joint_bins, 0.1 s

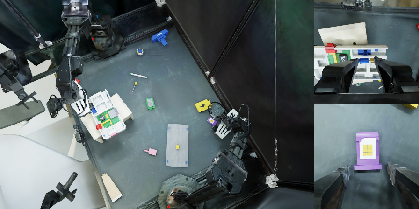R joints -67 21 17 28 55 -106, 332 -237 11, -16 33 -93, 91 41 -1, 48. L joints -25 18 -21 -1 92 60, -189 66 204, -1 0 -100, -5 100 0, 30. Camera -40 -298 1037, 13 27 -95, 90 -44 0

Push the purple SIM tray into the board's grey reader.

127 128 128 128 128 127 208 128 128 128 128 128 128 0
